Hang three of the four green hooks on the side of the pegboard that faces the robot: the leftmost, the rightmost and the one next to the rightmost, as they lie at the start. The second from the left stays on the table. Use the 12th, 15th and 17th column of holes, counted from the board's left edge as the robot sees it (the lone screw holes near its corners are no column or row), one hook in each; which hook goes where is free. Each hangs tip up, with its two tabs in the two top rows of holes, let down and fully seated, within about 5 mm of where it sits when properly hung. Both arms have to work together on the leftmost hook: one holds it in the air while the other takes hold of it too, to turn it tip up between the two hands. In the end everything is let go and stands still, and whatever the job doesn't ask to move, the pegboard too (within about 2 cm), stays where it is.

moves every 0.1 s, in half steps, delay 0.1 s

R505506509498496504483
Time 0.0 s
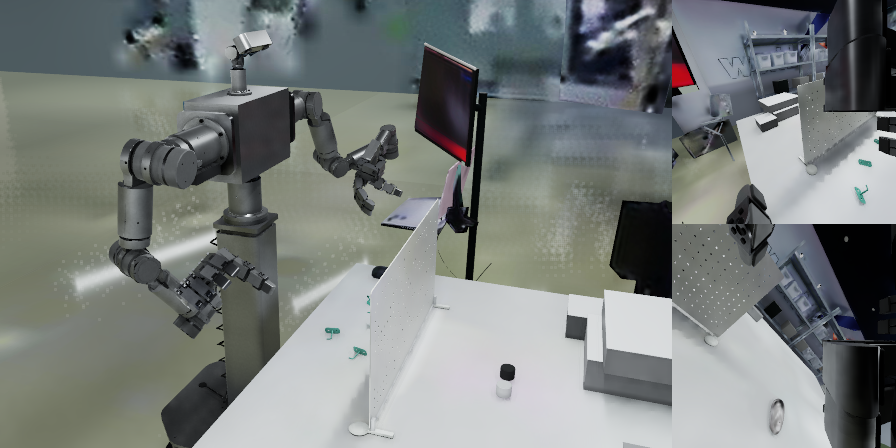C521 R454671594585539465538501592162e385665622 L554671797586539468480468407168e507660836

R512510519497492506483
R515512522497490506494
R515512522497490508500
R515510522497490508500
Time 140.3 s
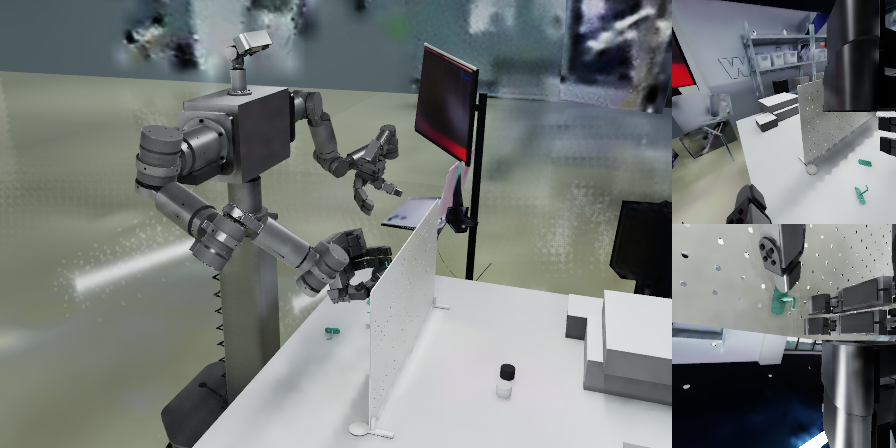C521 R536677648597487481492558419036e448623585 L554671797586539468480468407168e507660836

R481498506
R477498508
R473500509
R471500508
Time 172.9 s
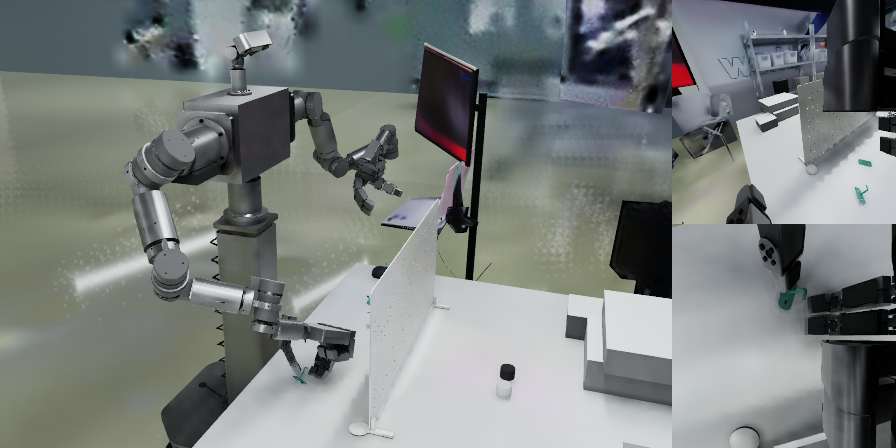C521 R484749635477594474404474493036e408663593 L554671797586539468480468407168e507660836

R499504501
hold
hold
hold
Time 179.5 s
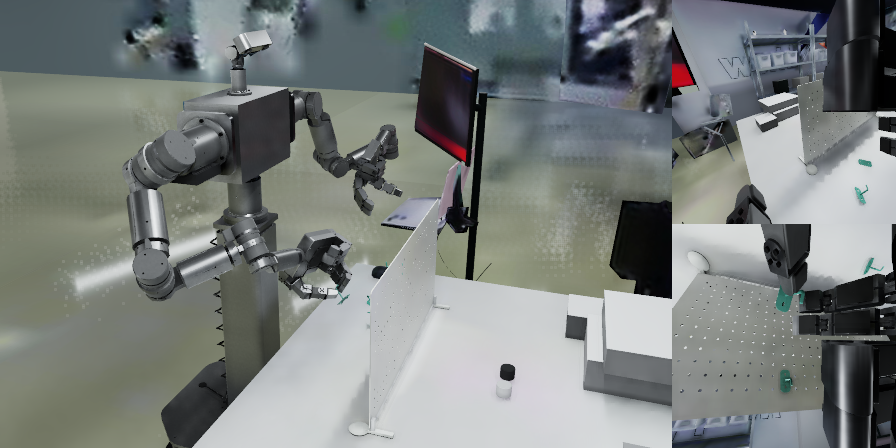C521 R508695651572555457432546443013e404661590 L554671797586539468480468407168e507660836

R546456526490484471500
R547456524488484470500e538504517
R545460521490484471500e536504518
R543464523490482471500
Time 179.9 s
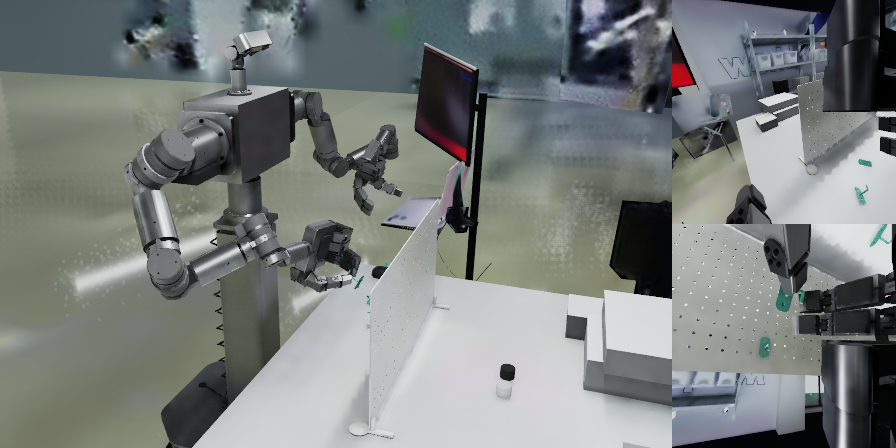C521 R517686657587534464451553431013e411661592 L554671797586539468480468407168e507660836

R545468516490484471500
R542468516490484471500
R538474514488484473500
R541476511490484471500
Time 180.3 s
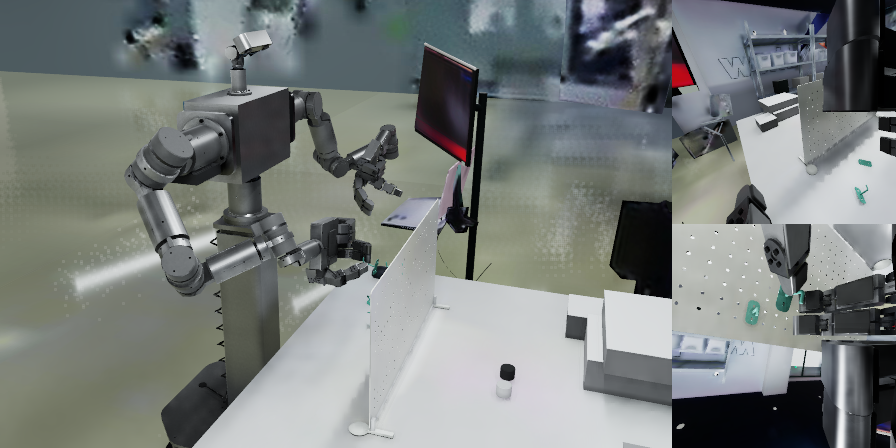C521 R527678660596509473472556422013e420660594 L554671797586539468480468407168e507660836

R528486507495490483500
R516494502497498494500e512500513
R511496500e508502512
R508496500500498497500
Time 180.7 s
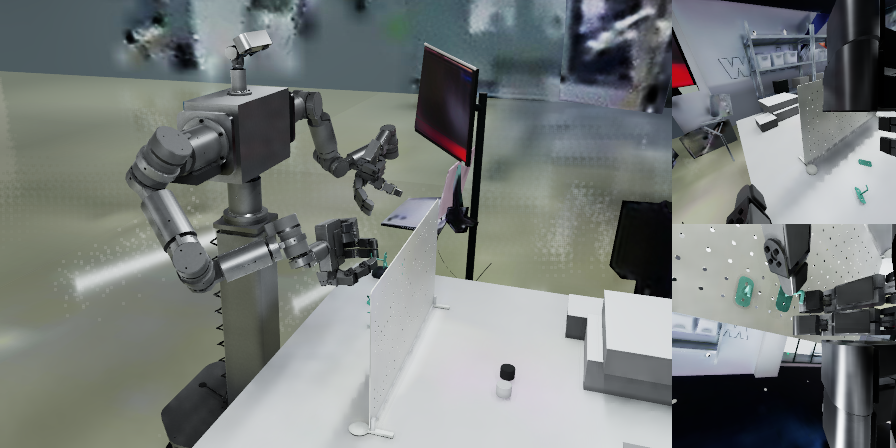C521 R532676662598498479483554418013e425659596 L554671797586539468480468407168e507660836

R508498500
R508498500
R508496500499500499500
R506498500
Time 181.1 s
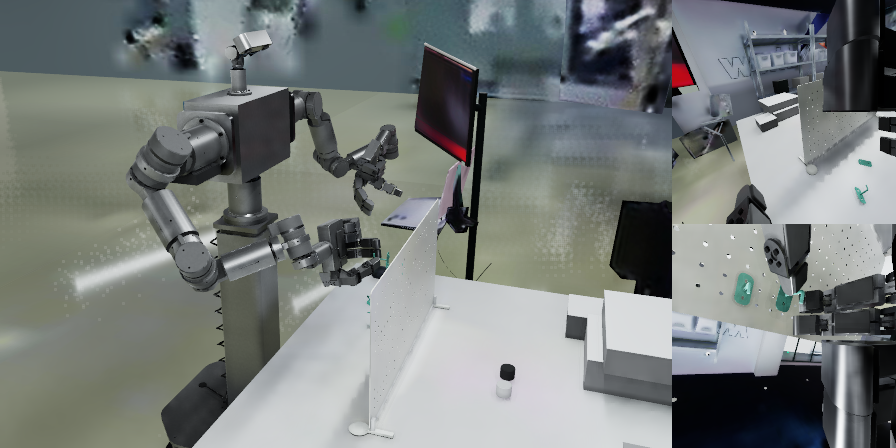C521 R534675661598497480485554417013e427659596 L554671797586539468480468407168e507660836

R506498500500498497500
R506498500
R506498500
R506498500499500499500
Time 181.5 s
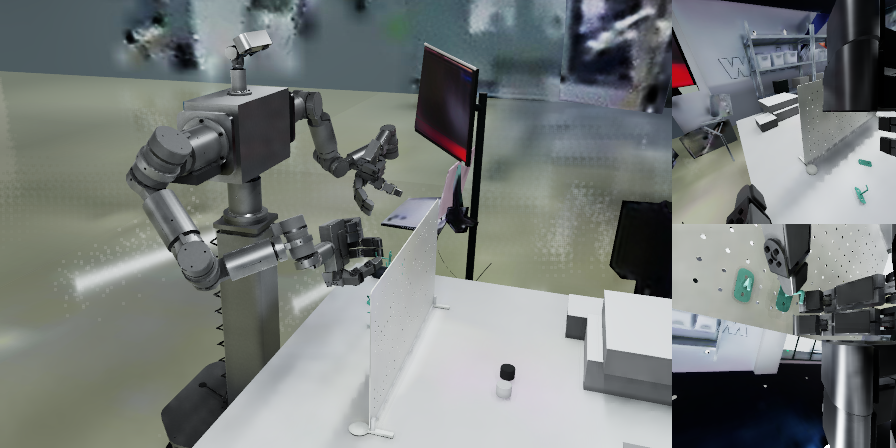C521 R535675661598495480486554417013e428658597 L554671797586539468480468407168e507660836

R506498500
R503498500
R503498500499498499500
R506498500
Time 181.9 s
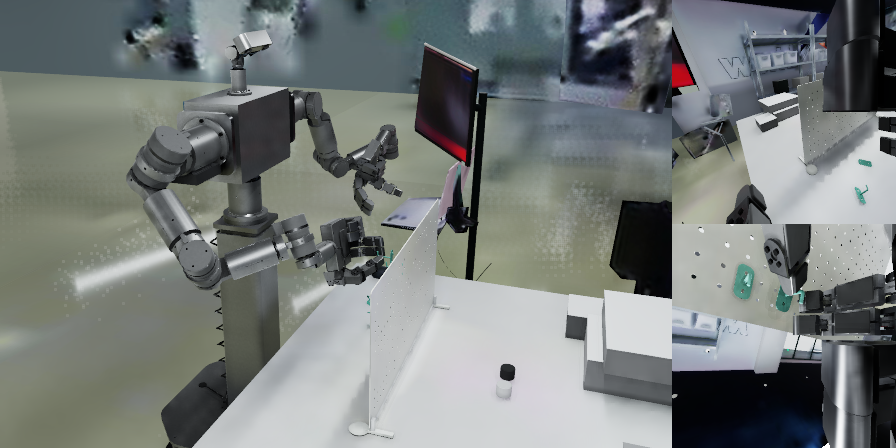C521 R536674661598494481487554417013e429658597 L554671797586539468480468407168e507660836

R507498499
R506498500500500497500
R504498502
hold
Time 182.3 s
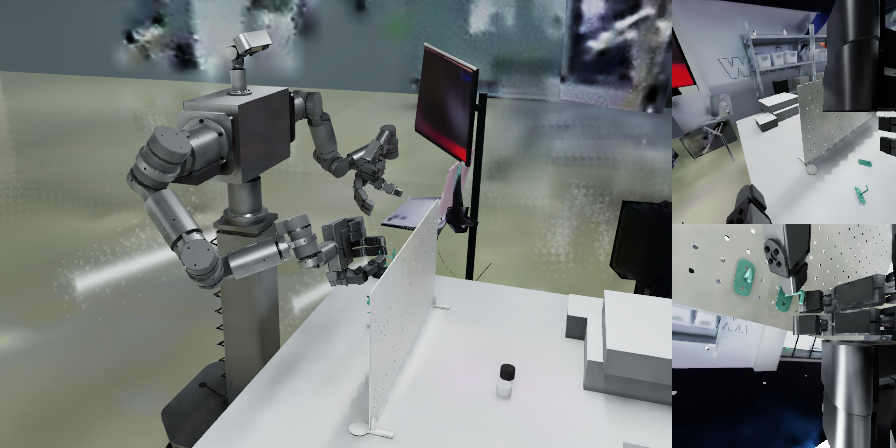C521 R537674661598492481488554417013e430658597 L554671797586539468480468407168e507660836

hold
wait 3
R506502497
R509504495
R509502495
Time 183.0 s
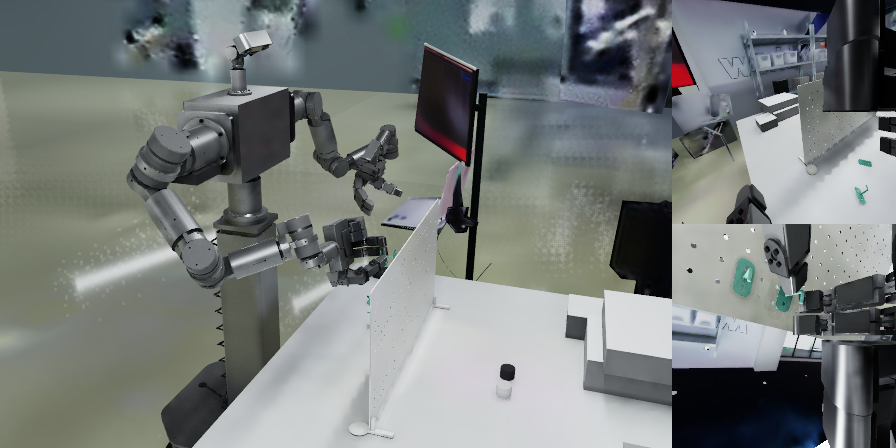C521 R538674661598492481488554417013e430657597 L554671797586539468480468407168e507660836

R507502496
R509502497
R509500497
R506500497
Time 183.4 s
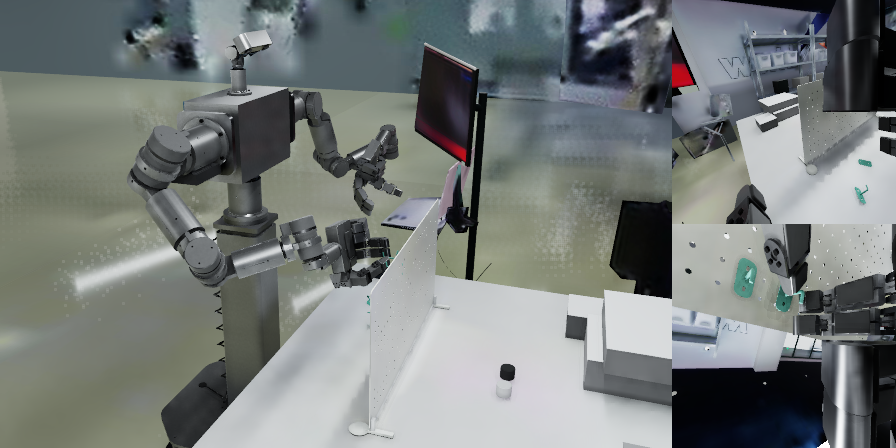C521 R540674660598493481488554417013e432657598 L554671797586539468480468407168e507660836

R506500497
R506500497
R506500497
R504500499
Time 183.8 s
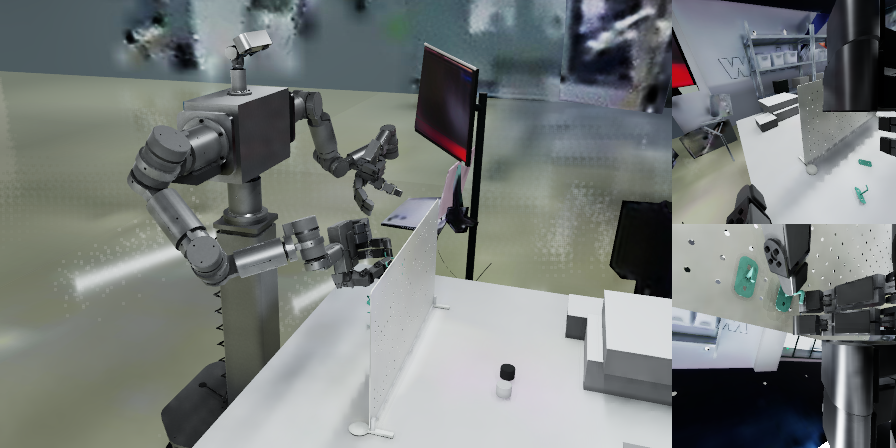C521 R541675659598492481488554417013e433656598 L554671797586539468480468407168e507660836

R504500499
R504500499
R504500499
R504500499
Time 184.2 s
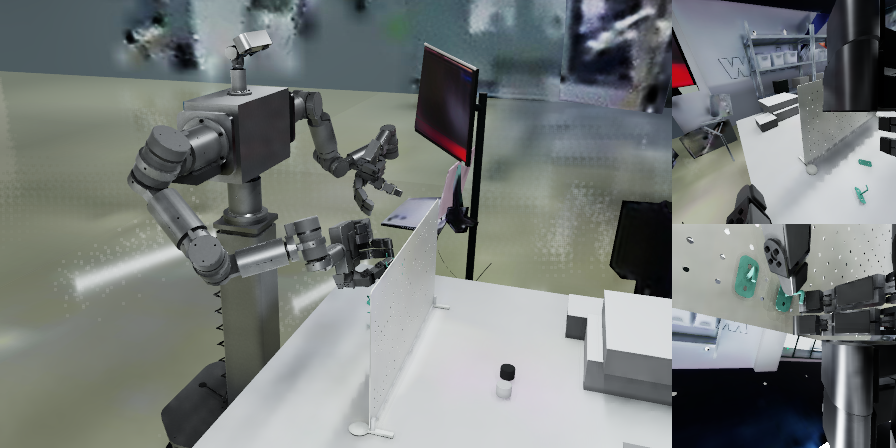C521 R542675659598492481488554417013e434656599 L554671797586539468480468407168e507660836

R504500499e504502513
R504500499e504502513
R504500499
R504500496
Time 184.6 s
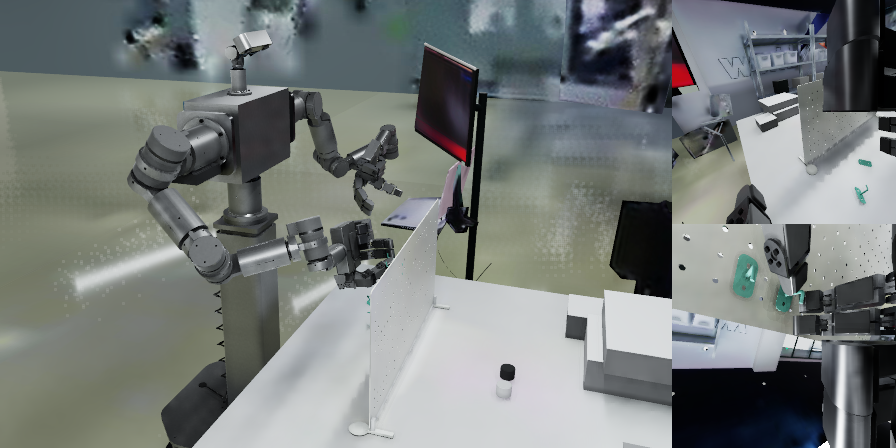C521 R542675659598493482488553416013e435656600 L554671797586539468480468407168e507660836

R504498499
R503500500
hold
hold
